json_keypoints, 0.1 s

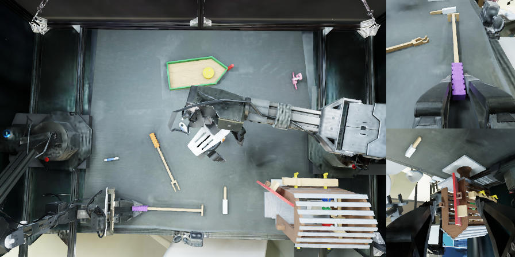R -18 -87 222, -45 -42 -79, 68 -73 0, 52. L -226 200 14, 0 -97 -25, -100 0 -1, 16. Camera -6 -1 870, 7 2 -100, 2 -100 -2
{"right": {"points": [36.3, -37.0, 316.2, -42.6, -61.2, 222.0, 6.6, -113.8, 221.8]}, "left": {"points": [-226.2, 316.2, 43.4, -243.9, 199.9, 13.6, -208.0, 199.9, 14.0]}}

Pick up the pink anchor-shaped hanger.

{"right": {"points": [36.0, -37.0, 316.2, -42.6, -61.6, 221.9, 5.9, -113.4, 221.8]}, "left": {"points": [-226.2, 316.2, 43.4, -235.9, 199.9, 13.7, -215.9, 199.9, 13.9]}}
